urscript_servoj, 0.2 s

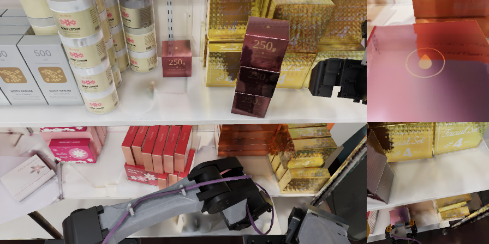R joints -27 45 65 -59 -13 -11, 217 -291 195, 77 -14 -62, -18 -98 0, 92. L joints -67 184 100 32 -61 -45, 314 -159 -353, 92 5 -38, 5 -100 -3, 93. Camera -152 23 498, 67 -1 -74, -2 -100 0
servoj([-0.4793, 0.7845, 1.1297, -1.0326, -0.2353, -0.1899]) # right
rq_move(3) # right
servoj([-1.1745, 3.2028, 1.7540, 0.5590, -1.0618, -0.7932]) # left
rq_move(0) # left

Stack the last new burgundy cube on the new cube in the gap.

rq_move(0) # right
servoj([-1.1687, 3.2200, 1.7664, 0.5762, -1.0398, -0.7918]) # left
